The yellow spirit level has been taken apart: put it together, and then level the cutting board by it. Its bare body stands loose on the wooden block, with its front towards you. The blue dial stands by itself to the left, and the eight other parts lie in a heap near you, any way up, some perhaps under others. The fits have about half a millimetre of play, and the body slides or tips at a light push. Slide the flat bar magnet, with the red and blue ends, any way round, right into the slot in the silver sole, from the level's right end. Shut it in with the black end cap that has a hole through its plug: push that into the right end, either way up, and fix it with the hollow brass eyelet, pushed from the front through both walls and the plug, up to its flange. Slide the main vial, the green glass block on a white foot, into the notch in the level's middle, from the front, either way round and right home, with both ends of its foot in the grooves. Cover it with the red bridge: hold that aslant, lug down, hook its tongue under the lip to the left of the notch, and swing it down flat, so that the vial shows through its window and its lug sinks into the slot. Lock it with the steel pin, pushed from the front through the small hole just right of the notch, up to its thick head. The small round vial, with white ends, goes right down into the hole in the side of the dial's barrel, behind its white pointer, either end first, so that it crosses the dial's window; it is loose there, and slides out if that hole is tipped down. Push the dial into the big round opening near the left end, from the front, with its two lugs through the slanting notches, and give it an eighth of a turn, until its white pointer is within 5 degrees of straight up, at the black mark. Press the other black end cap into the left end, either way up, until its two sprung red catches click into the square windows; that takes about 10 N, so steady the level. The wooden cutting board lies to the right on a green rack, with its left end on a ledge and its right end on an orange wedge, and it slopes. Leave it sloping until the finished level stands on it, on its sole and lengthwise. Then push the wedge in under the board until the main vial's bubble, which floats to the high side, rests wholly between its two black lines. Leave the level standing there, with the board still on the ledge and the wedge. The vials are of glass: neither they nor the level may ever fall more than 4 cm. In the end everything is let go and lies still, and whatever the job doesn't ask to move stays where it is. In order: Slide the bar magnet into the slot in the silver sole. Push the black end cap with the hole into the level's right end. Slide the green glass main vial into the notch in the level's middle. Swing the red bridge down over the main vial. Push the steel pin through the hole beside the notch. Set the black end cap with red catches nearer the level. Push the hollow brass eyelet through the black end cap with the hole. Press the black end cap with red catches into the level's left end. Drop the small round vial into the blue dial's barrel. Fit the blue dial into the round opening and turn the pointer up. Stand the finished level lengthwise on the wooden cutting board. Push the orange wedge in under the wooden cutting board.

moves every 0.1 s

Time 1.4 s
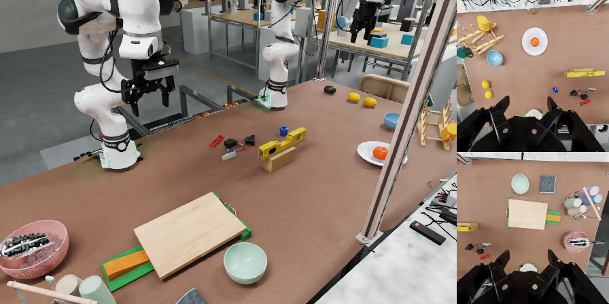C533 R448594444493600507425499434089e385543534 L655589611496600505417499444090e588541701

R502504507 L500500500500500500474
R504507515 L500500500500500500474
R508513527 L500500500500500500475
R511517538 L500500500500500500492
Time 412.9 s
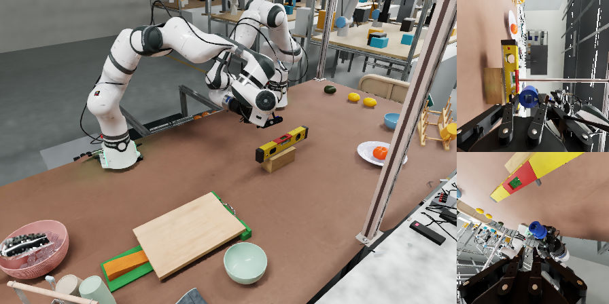C533 R543645566508548587408538488023e434567545 L540664575565501424500400498048e549562665

R515525480486480481500
R515525480486480482500
R515525480486480482500
R515525480486480481500
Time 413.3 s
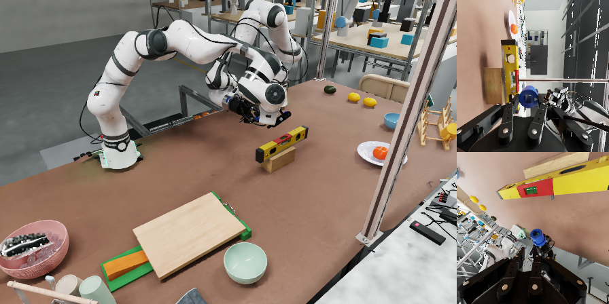C533 R545648564503556583419550469023e437571544 L540664575565501424500400498048e549562665

R514525480485480481500
R514525480485481481500
R515525481485481481500
R516526481485481481500
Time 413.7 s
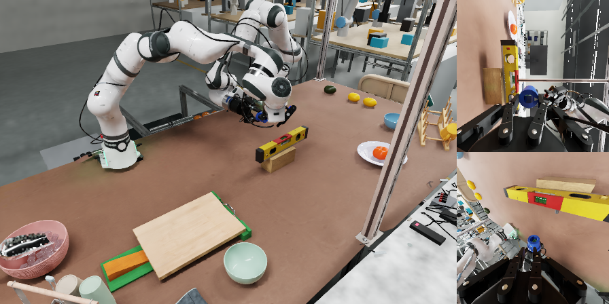C533 R546651561498565576439560447023e439573545 L540663575565501424499400499048e549562665

R517527482484481481500
R518527482484481480500
R518527482484481480500e507509504
R517526482484481480500
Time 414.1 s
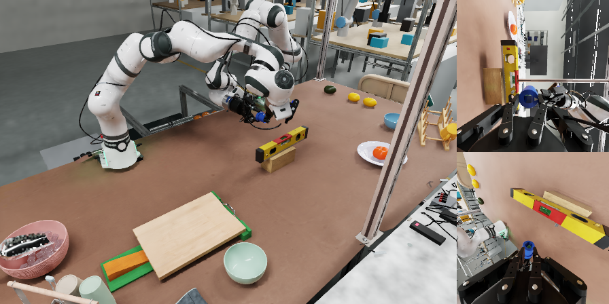C533 R548655559497574567462561430023e440574547 L540663576565501424499400499048e549562665

R517524482485481480500
R516522483486481480500
R515521484486481480500
R514520484486481480500
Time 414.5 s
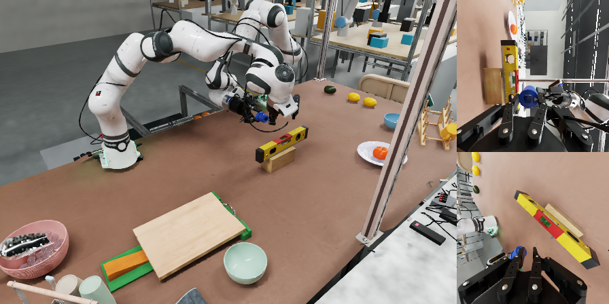C533 R552659556501582557488557419023e440574549 L540663576565501424499400499048e549562665

R511520485486481481500
R509519485486481481500 L504503500502500498490
R507517485486481481500 L507505501503499496490
R506515484486481480500 L516512503508498491490
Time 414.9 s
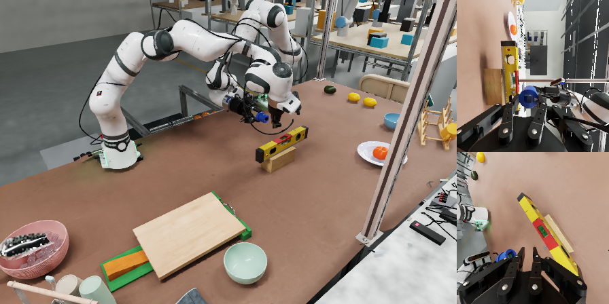C533 R555664554506588548513547413023e439573551 L541664576565500424498400497048e549562665

R505514484486481480500 L524517504513498487490
R504514484486481481500 L532522505517497483490
R504513484486481481500 L537524505519497481490
R504513484486481481500 L538525505520497480490
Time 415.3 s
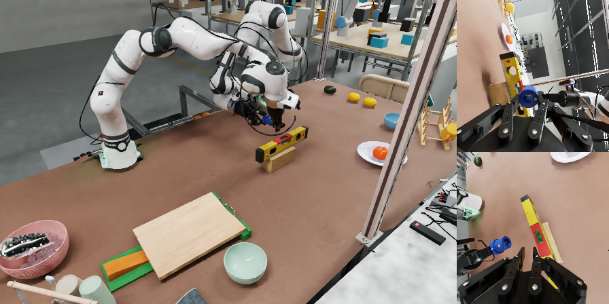C533 R557667552515591539537532413023e436570554 L550670579568501427482403483048e550564662

R504513484486481481500 L537526505521497480490
R504513485486482482500 L535526505521498480490
R503512487488483483500 L531524504519499482490
R502510489490486486500 L524519502516499486490
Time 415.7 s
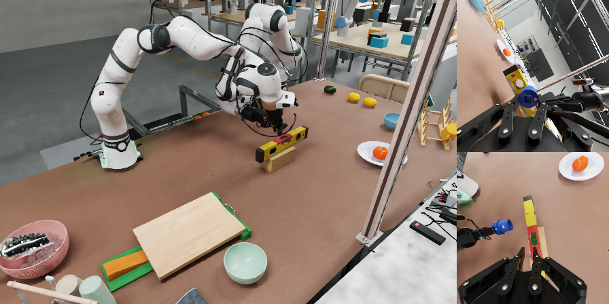C533 R559670549525591532556514418023e434568555 L561677582571501430466413464048e550566659

R502510491492490489500 L519516500513500488490
R504509492494492492500 L516513498511501490490
R505509494495494493500 L514511497510501491490
R506509495496495494500 L512510496509501492490
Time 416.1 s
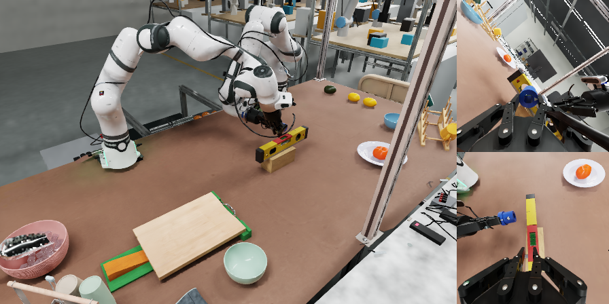C533 R559672549528591530563507422023e433567556 L566680583573500432459421455048e550568657

R507508495496496494500 L510508495508502493490
R506507494497497495500 L507506495506502495490
R507509494497498495500 L507506495506502495490
R508510495498499496500 L507506494506502495490
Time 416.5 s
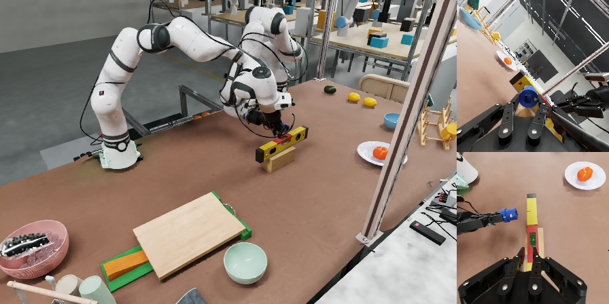C533 R559674549529591529565504424023e433567556 L568682584574500432456425451048e550569656

R509512496498499496500 L508507495506502495490
R509511496498499496500 L507506494505503495490
R509510494498499496500 L505505494504503497490
R509509493499499497500e506506495 L502503493503503497490
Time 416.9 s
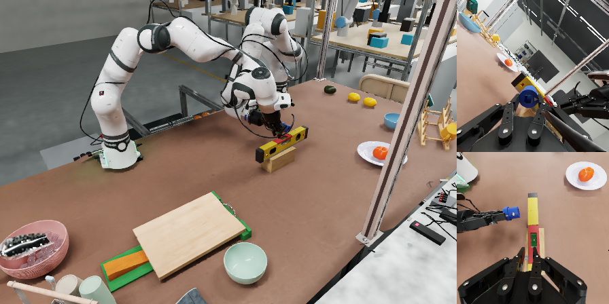C533 R559675550529591529565503424023e433567556 L570683584574500433454428449048e550570655

R510508493499500497500 L500502492503503498490
R510508492499500497500 L500501492503503498490
R510507491498500497500 L500501492502503498490
R508507492498499497500 L501501493502503499490
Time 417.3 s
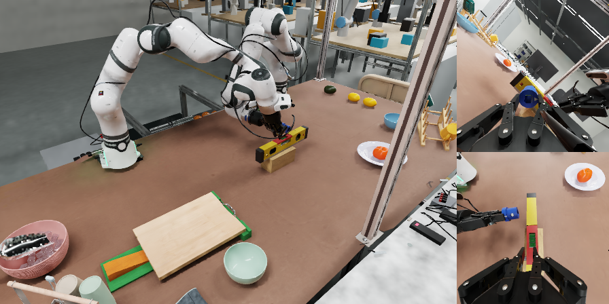C533 R560676549531591528565502424023e434567555 L570683583573500432452429448048e550570655

R506505495 L501502495
R505503498 L500503498
R504500500 L500503500
R504498501
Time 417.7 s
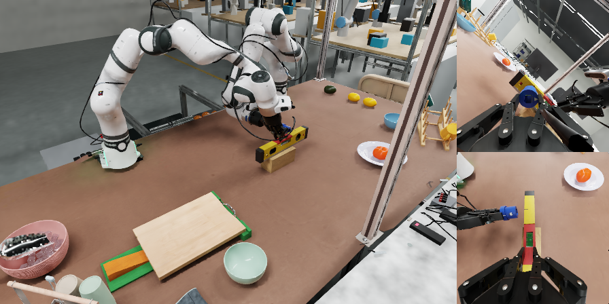C533 R560677548531591527566500425023e435568555 L570684582572500431451430448048e550570655

R503498501
R501499501
hold
hold
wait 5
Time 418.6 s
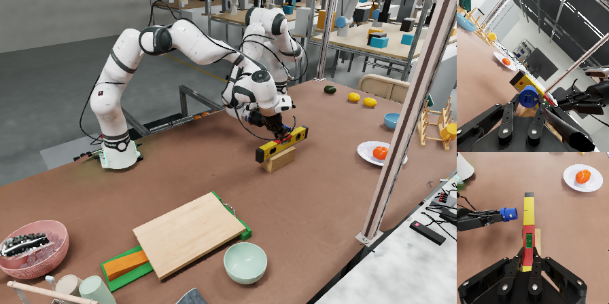C533 R561677548532591528566500425023e435569555 L570684582572501431451430448048e550570655

R500499500501500501537
R500499500501500501537
R500499500501500501536
R500500501500500501523
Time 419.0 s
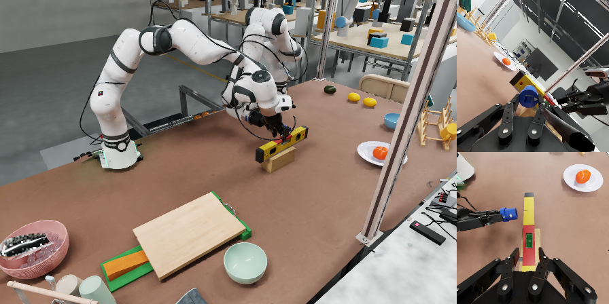C533 R561677548532591528566500425054e435569555 L570684582572501431451430448048e550570655

R500500501500500500510
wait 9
R500503501 L501499499
R501505501 L501500499
R503512503 L503501497
